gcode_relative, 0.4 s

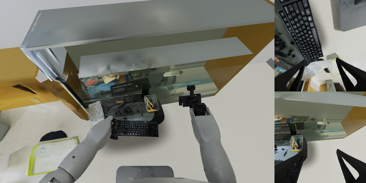R 586 -278 346, 77 -6 -63, 3 -99 14, 89. L 404 228 141, 0 0 -100, -97 25 0, 89. Base. Camera 161 61 1088, 53 0 -85, 0 -100 -1

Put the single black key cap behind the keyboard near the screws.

M100 (base) 20.7 0.8 -0.7
